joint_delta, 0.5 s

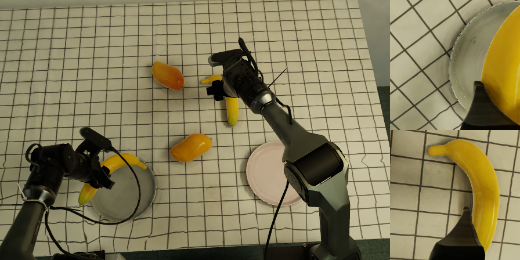R joints 27 120 -102 -11 58 25, 452 -99 91, 31 -5 -95, 13 -99 9, 61. L joints -5 74 -43 -10 56 37, 224 258 97, 10 -15 -98, -57 -82 7, 34. Camera 23 19 972, 33 -1 -94, -3 -100 0

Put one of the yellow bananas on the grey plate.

R494549545485410528501 L494560584468353535466
